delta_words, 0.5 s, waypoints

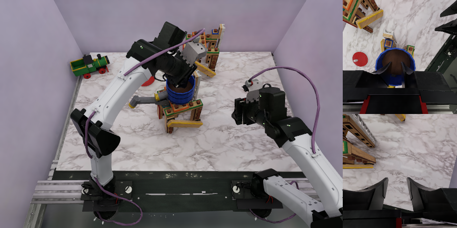R 280 672 375, -19 65 73, 96 -1 26, 58. L 46 570 452, 57 75 34, 51 0 -86, 27. Camera 848, 0 88 48, 100 0 0

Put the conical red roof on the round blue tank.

R right 0 open 1 L left 21 up 47 near 9 tipnear 1 tipleft 1 open 1
